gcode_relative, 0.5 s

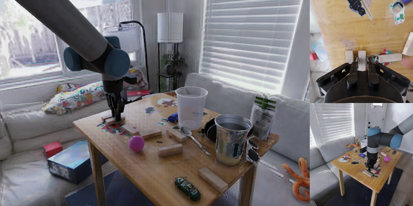R 523 170 30, 0 0 -100, -17 -99 0, 23. Camera 126 -455 388, 65 66 -39, 71 -71 -2

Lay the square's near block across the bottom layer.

G91 G1 X-0.5 Y-0.3 Z28.1 A0.1 B-0.1 C0.0 S44.8
